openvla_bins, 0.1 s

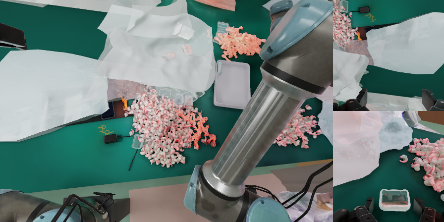R 541 -134 878, 41 79 47, -79 56 -25, 70. L -328 -131 401, -7 -13 99, -100 4 -6, 88. Camera 771, 4 -36 -93

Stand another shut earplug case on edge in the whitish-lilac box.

128 128 128 128 128 128 190 128 128 128 128 128 128 255
